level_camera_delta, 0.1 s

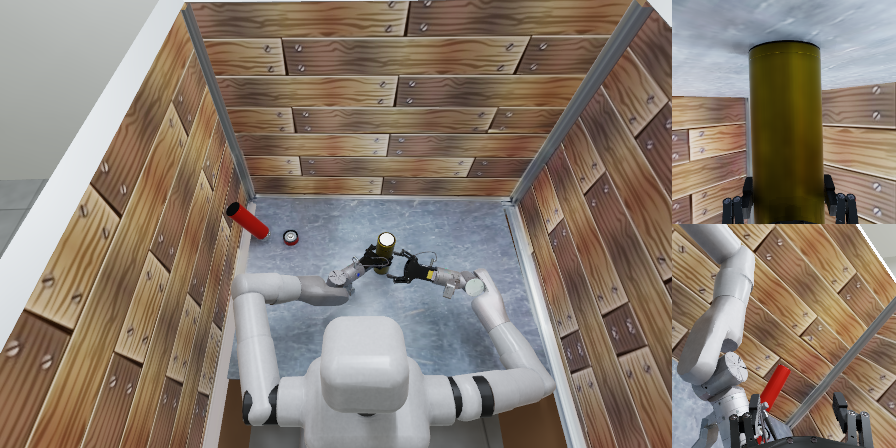R 166 995 505, -96 -23 15, 26 -67 69, 69. L 156 1172 646, 71 32 63, -66 0 75, 65. Camera 1302, -2 83 56, 100 2 0

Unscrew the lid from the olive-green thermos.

R493497515480508498501 L493480506506499502476
